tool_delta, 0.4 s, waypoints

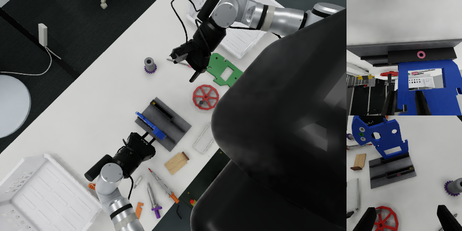R 44 730 321, -50 74 -46, -60 9 80, 91. L -99 833 70, 46 64 62, -77 -7 64, 29. Camera 932, 0 98 19, 100 0 0

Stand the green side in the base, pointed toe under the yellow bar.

R354461507497446486500 L500500500500500500500
